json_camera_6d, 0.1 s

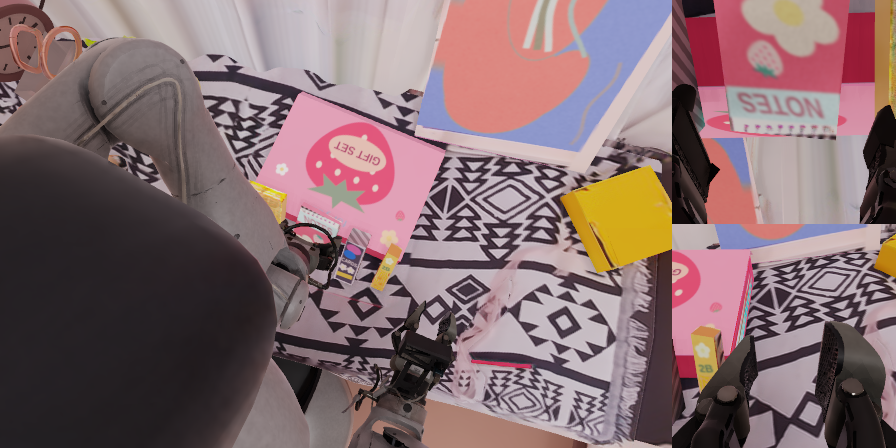R 160 141 814, 38 -85 36, 92 39 -7, 37. L -49 23 927, 19 -29 94, -91 -41 6, 92. Camera 1009, 1 -21 -98
{"right": {"position": [0.160, 0.141, 0.814], "rotation": [0.081, -0.362, -0.929, 0.920, 0.386, -0.070], "gripper": 0.037}, "left": {"position": [-0.049, 0.023, 0.927], "rotation": [-0.362, 0.868, 0.340, -0.912, -0.405, 0.063], "gripper": 0.092}}

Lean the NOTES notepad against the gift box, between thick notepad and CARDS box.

{"right": {"position": [0.160, 0.141, 0.814], "rotation": [0.082, -0.363, -0.928, 0.919, 0.387, -0.071], "gripper": 0.038}, "left": {"position": [-0.049, 0.021, 0.880], "rotation": [-0.355, 0.872, 0.337, -0.913, -0.401, 0.075], "gripper": 0.092}}
